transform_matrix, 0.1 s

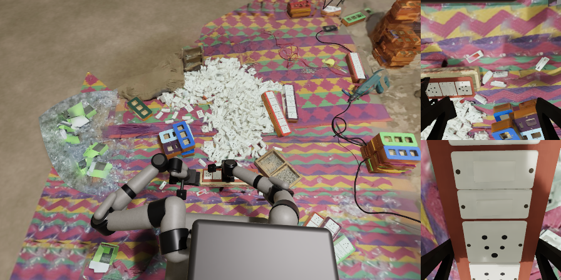R 442 -24 74, 0 -1 -100, 100 6 0, 81. L 305 180 277, 1 -1 -100, 1 100 -1, 89. Camera -125 40 1434, 50 3 -86, 6 -100 0
right matrix: -0.056 0.998 0.001 0.442 0.998 0.056 -0.010 -0.024 -0.010 0.001 -1.000 0.074; gripper: 0.081
left matrix: -1.000 0.012 0.011 0.305 0.011 1.000 -0.005 0.180 -0.011 -0.005 -1.000 0.277; gripper: 0.089

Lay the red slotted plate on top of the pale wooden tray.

right matrix: -0.054 0.999 0.007 0.442 0.999 0.054 -0.006 -0.021 -0.006 0.007 -1.000 0.068; gripper: 0.068
